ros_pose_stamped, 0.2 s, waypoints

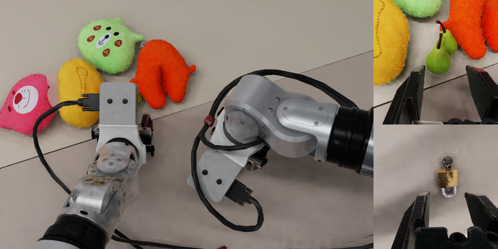R 321 -129 42, 10 -7 -99, 84 54 5, 37. L 444 -12 23, 76 -32 -57, -38 -93 1, 39. Camera 76 47 682, 44 -18 -88, -38 -93 0
right_pose: {position: {x: 0.3215, y: -0.1290, z: 0.0422}, orientation: {x: 0.479, y: 0.875, z: -0.007, w: 0.062}}
right_gripper: {position: 0.0372}
left_pose: {position: {x: 0.4436, y: -0.0123, z: 0.0234}, orientation: {x: 0.869, y: -0.168, z: 0.455, w: 0.096}}
left_gripper: {position: 0.0391}

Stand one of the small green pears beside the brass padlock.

right_pose: {position: {x: 0.3278, y: -0.1294, z: 0.0662}, orientation: {x: 0.599, y: 0.793, z: 0.094, w: 0.050}}
right_gripper: {position: 0.0376}
left_pose: {position: {x: 0.4547, y: -0.0060, z: 0.0154}, orientation: {x: 0.870, y: -0.167, z: 0.456, w: 0.085}}
left_gripper: {position: 0.0180}
